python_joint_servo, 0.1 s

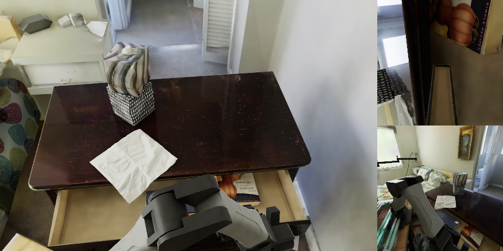R joints -52 130 75 -38 -61 3, 321 -165 29, 67 56 -49, -44 -23 -87, 23. Camera -102 -276 860, 62 26 -74, 39 -92 0
arm.servo_j([-0.903, 2.266, 1.308, -0.658, -1.060, 0.046])
arm.gripper.move(0.023)

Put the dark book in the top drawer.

arm.servo_j([-0.830, 2.298, 1.259, -0.421, -0.977, 0.203])
arm.gripper.move(0.000)
